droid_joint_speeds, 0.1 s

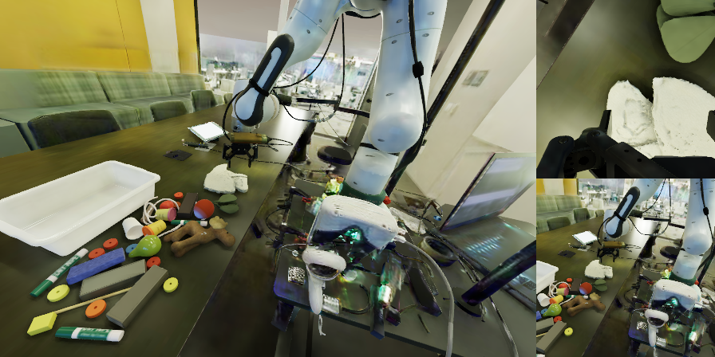R joints -14 15 2 -141 3 155 40, 464 -90 146, -1 4 -100, 81 58 1, 86. Camera 201 565 531, 16 -84 -52, -95 -27 15

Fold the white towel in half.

[-0.19, 0.39, -0.14, 0.00, -0.06, 0.42, 0.28, 0.00]
